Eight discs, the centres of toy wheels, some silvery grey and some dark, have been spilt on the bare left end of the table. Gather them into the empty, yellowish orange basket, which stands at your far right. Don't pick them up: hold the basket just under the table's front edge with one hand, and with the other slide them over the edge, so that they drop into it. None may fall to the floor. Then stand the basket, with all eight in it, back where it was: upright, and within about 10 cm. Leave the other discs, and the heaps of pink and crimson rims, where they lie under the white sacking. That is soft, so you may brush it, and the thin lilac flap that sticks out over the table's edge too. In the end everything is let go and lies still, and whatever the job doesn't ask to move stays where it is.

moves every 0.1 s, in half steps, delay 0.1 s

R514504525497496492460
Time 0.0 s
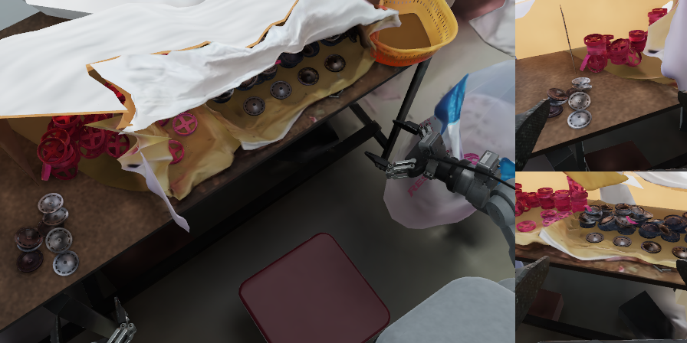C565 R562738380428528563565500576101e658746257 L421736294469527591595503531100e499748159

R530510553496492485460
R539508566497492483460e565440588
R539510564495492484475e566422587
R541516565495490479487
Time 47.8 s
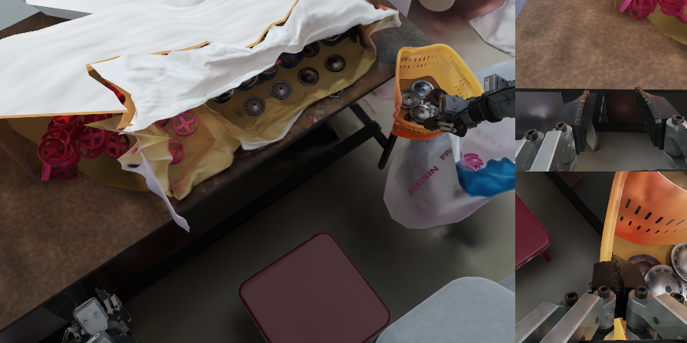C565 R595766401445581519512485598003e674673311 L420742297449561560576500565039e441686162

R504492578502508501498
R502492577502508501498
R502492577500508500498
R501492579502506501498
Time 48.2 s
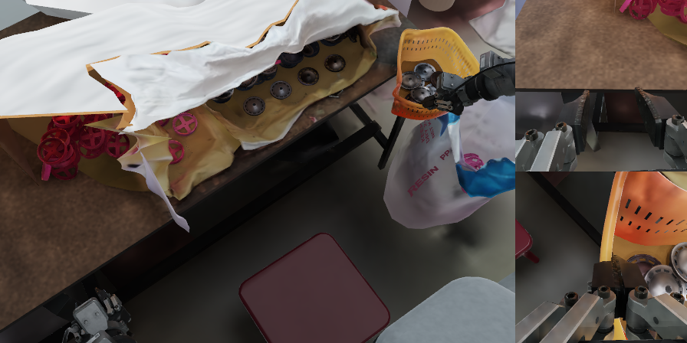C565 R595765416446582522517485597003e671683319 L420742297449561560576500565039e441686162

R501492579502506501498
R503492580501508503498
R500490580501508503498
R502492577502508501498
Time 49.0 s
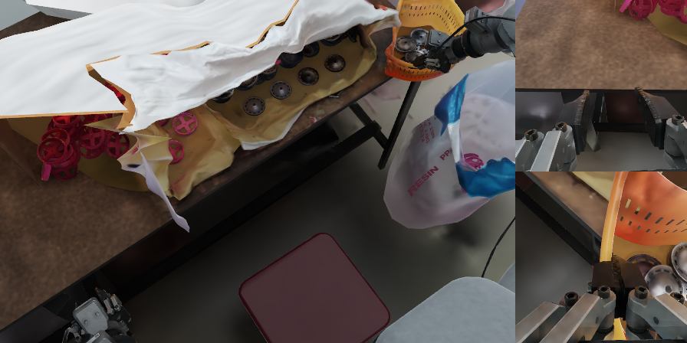C565 R594765445448582526523484596003e653704338 L420742297449561560576500565039e441686162

R477500551
R476502539
R482504531
R488502525
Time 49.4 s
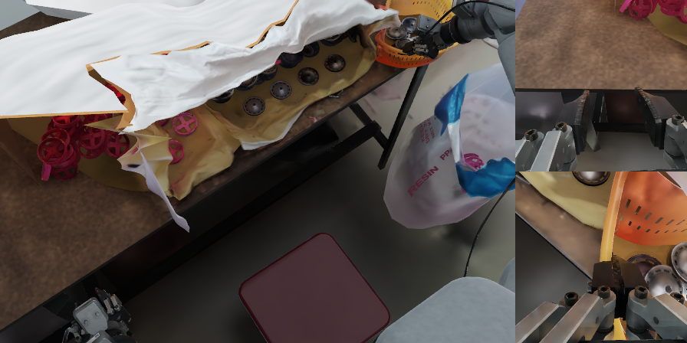C565 R589765455448581527525485596003e642707346 L420742297449561560576500565039e441686162

R488502519
R496508509
R502514501
R504518497
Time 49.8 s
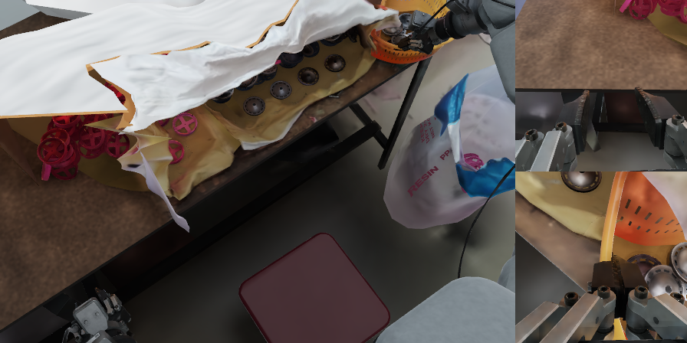C565 R587766458448581527525485596003e638707349 L420742297449561560576500565039e441686162

R503518499
R501516498
R501512498
R499508497
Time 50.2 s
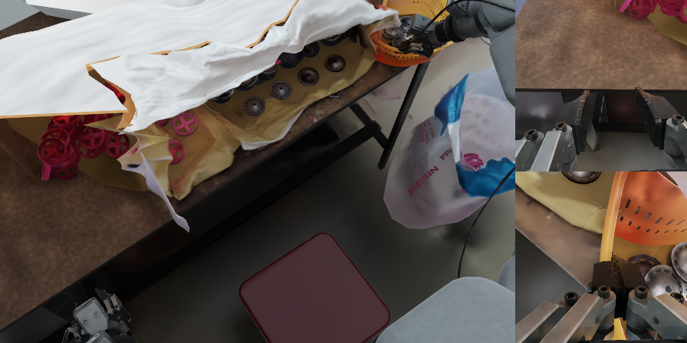C565 R588769458448581527525485596003e637708349 L420742297449561560576500565039e441686162

hold
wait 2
R498502499500500500540
R498502499500500500540
R500502500500500500535
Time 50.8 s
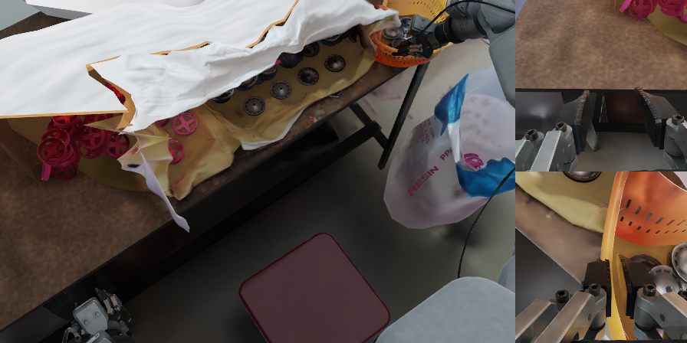C565 R588770458448581527525485595021e638708349 L420742297449561560576500565039e441686162

R500500500500500500515
hold
hold
hold
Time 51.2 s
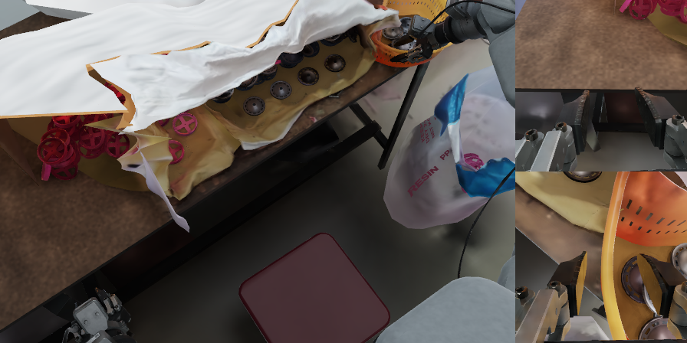C565 R588770458448581527525485596045e638708348 L420742297449561560576500565039e441686162

hold
R515472492
R532444485
R542428483
R538428481
R535428479
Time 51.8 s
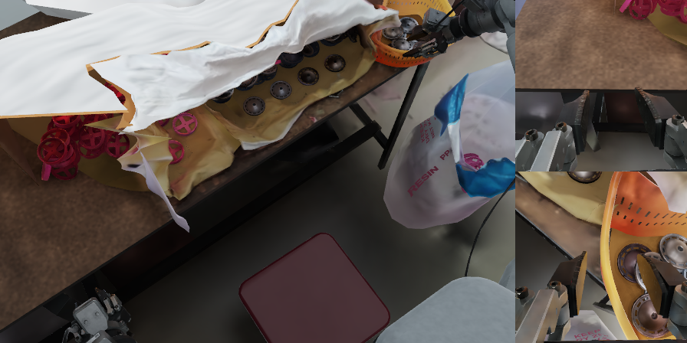C565 R594760455448581527526485595045e644704346 L420742297449561560576500565039e441686162

R537426480
R521454490
R505484498
R496502498
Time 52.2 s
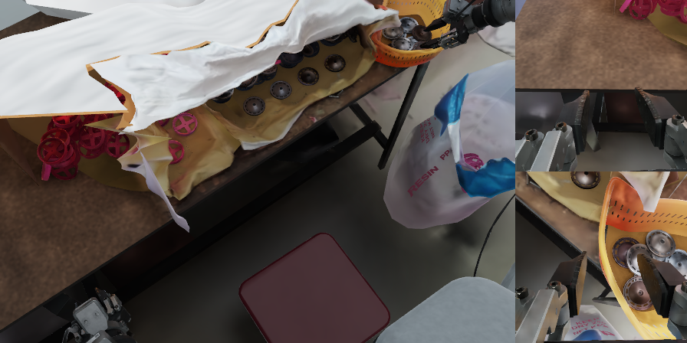C565 R600748452448581527526484595045e649700343 L420742297449561560576500565039e441686162

hold
hold
hold
hold
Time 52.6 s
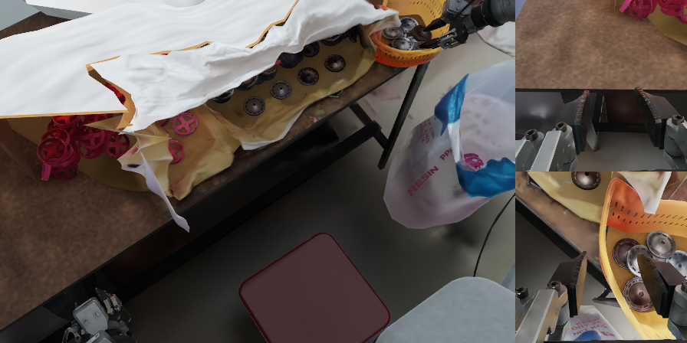C565 R600748452448581527526484595045e649700343 L420742297449561560576500565039e441686162

hold
hold
hold
hold
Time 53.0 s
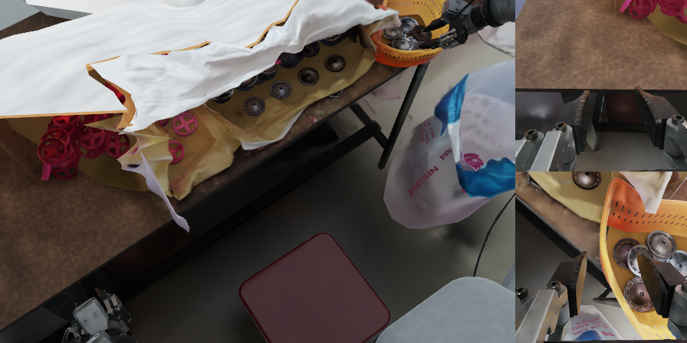C565 R600749452448581527525484595045e649700343 L420742297449561560576500565039e441686162

hold
hold
hold
hold
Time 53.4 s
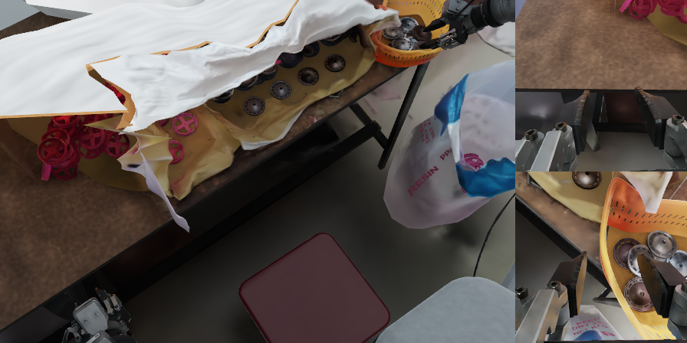C565 R600749452448581527525484595045e649700343 L420742297449561560576500565039e441686162

done
